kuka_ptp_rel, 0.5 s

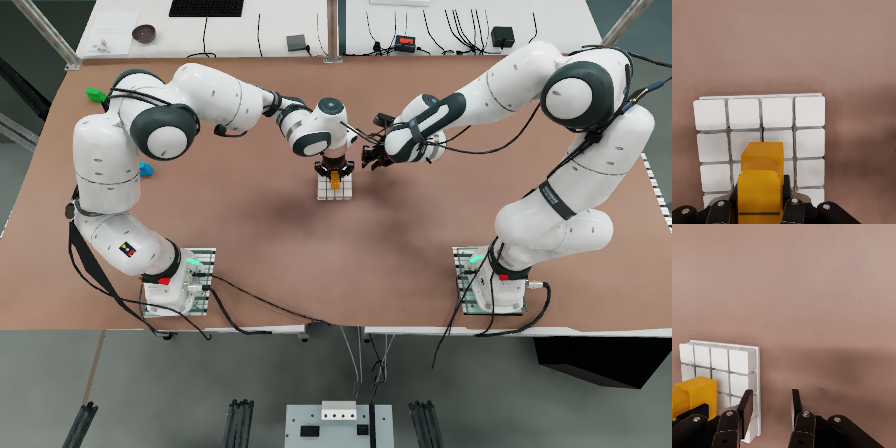R joints -5 22 48 -143 23 175 16, 364 -128 79, 1 42 -91, -1 -91 -42, 37. L joints -39 32 -19 -111 11 141 -63, 320 -7 65, -4 -3 -100, -2 -100 3, 32. Camera -300 -8 1109, 39 0 -92, -1 -100 -1

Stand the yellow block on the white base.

R: PTP_REL {A1 0.02, A2 -0.25, A3 -0.07, A4 -0.02, A5 -0.03, A6 -0.41, A7 0.08}
R: GRIP(37.0)
L: PTP_REL {A1 0.82, A2 -0.06, A3 -0.81, A4 -0.30, A5 0.82, A6 0.30, A7 -0.51}
L: GRIP(0.0)
